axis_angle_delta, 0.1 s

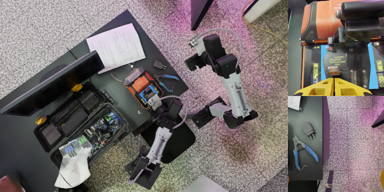R 280 -273 307, 47 0 -88, 2 -100 1, 94. L 245 8 121, 78 6 -62, 4 -100 -4, 0. Camera 168 108 1429, 9 -7 -99, -59 -81 0

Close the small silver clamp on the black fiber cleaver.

right position: 0.0 0.0 0.0; rotation: -0.23 -0.97 0.11 0.1
left position: -0.4 -0.1 2.0; rotation: -0.96 -0.23 -0.14 0.7
